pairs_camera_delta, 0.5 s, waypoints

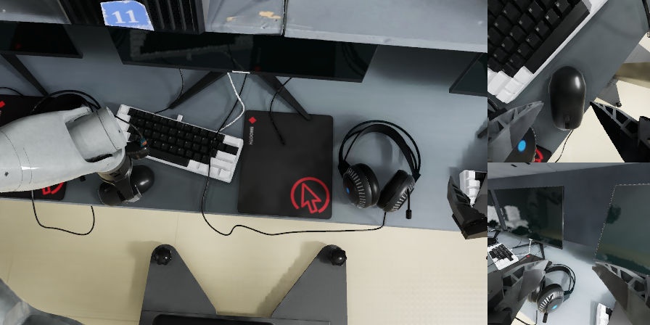R 401 28 821, -29 -78 56, 95 -30 8, 79. L -265 38 1057, 0 32 95, 47 84 -28, 79. Camera 1052, 0 -32 -95

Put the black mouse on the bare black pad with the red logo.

L: position x=+2 y=+6 z=+18 rotation rx=+0.0 ry=+0.1 rz=+0.0 grip=-27
